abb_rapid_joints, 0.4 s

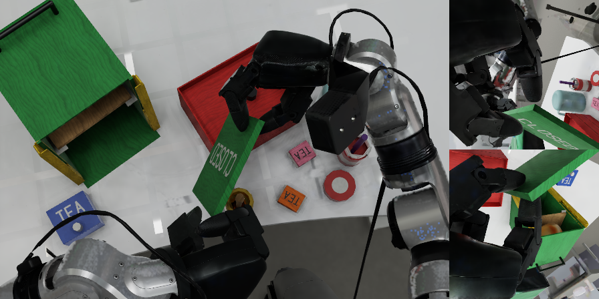R joints -52 -26 12 24 -3 -13 56, 311 -26 257, -50 49 -72, 48 85 24, 8, tips -7 80 126, -3 96 125, -47 46 60. L joints -52 51 -18 -41 35 -64 -37, 208 42 274, 82 -11 -56, 43 77 47, 27, tips 2 -66 128, 2 -100 134, -43 -44 60. Camera 124 45 951, 23 -5 -97, -20 -98 0
T_ROB_R: MoveAbsJ [-52.3,-26.4,11.9,24.4,-3.2,-13.2,56.1], vmax, fine, tool0;
T_ROB_R: g_MoveTo 8.2;
T_ROB_R: Set_thumb [-7.1,79.8,125.9];
T_ROB_R: Set_index [-3.4,95.8,125.1];
T_ROB_R: Set_middle [-46.5,45.6,60.4];
T_ROB_L: MoveAbsJ [-52.0,51.2,-18.0,-40.6,34.7,-63.7,-36.5], vmax, fine, tool0;
T_ROB_L: g_MoveTo 27.4;
T_ROB_L: Set_thumb [1.6,-66.2,127.6];
T_ROB_L: Set_index [1.7,-100.3,133.6];
T_ROB_L: Set_middle [-43.1,-43.6,59.7];

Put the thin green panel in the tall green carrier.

T_ROB_R: MoveAbsJ [-52.4,-26.4,11.9,24.5,-3.2,-13.2,56.1], vmax, fine, tool0;
T_ROB_R: g_MoveTo 0.0;
T_ROB_R: Set_thumb [-7.1,79.7,125.9];
T_ROB_R: Set_index [-3.6,96.4,125.3];
T_ROB_L: MoveAbsJ [-37.8,44.2,-7.3,-44.2,46.5,-69.2,-30.4], vmax, fine, tool0;
T_ROB_L: g_MoveTo 34.3;
T_ROB_L: Set_index [1.8,-100.2,133.6];
